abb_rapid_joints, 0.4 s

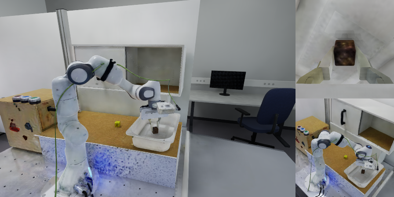R joints -28 -2 -20 -127 -11 123 -31, 314 -402 45, -13 -7 -99, 57 -82 -2, 36. Camera -616 -633 561, 92 28 -29, 29 -96 0
MoveAbsJ [-28.0,-1.9,-20.4,-127.2,-11.2,122.7,-30.6], vmax, fine, tool0;
g_MoveTo 36.2;

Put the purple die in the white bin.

MoveAbsJ [-28.3,0.2,-20.8,-128.1,-11.2,127.0,-33.0], vmax, fine, tool0;
g_MoveTo 0.0;
